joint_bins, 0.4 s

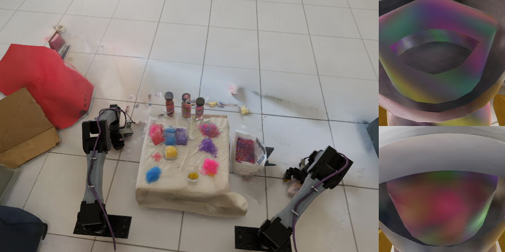R joints -39 161 100 -44 3 -15, 292 -560 -212, -22 11 -97, -41 -91 -1, 90. L joints 11 174 132 -56 -12 65, 458 431 -211, -17 18 -97, -81 -58 4, 87. Camera -87 -27 971, 50 3 -87, 8 -100 1

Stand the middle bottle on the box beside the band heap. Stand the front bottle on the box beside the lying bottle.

128 128 128 128 129 127 232 128 128 127 128 128 128 225
